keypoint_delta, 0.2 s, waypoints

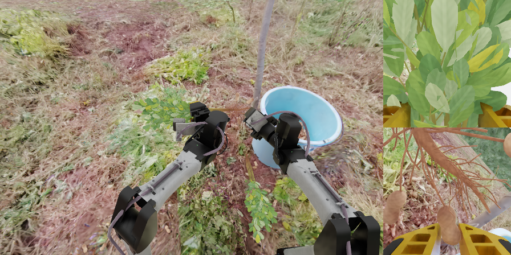R 236 528 568, -37 15 92, 62 -69 37, 14. L 3 491 556, -39 8 92, 0 -100 8, 51. Camera 876, 0 72 69, 100 0 0

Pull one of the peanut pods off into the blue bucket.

R515510500505498503499505500 L499501501499538496499460502
